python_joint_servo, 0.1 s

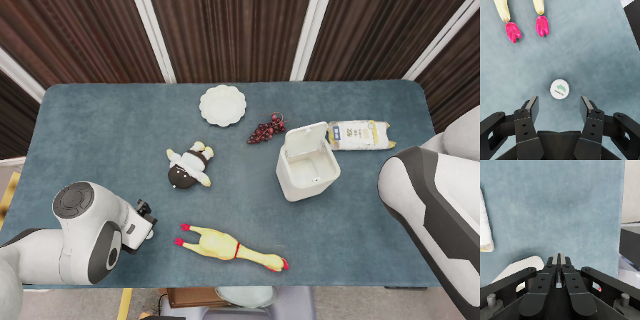R joints -7 -20 -8 -147 -3 127 34, 400 -363 252, 0 1 -100, -100 3 0, 1. L joints -5 -7 9 -169 3 163 73, 328 265 76, 0 0 -100, -89 46 -1, 52. Camera 210 -27 872, 39 2 -92, 3 -100 -1
right.servo_j([-0.123, -0.341, -0.148, -2.562, -0.058, 2.221, 0.585])
right.gripper.move(0.001)
left.servo_j([-0.094, -0.115, 0.157, -2.954, 0.048, 2.843, 1.282])
left.gripper.move(0.052)

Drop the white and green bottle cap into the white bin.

right.servo_j([-0.156, -0.356, -0.192, -2.564, -0.079, 2.211, 0.522])
right.gripper.move(0.000)
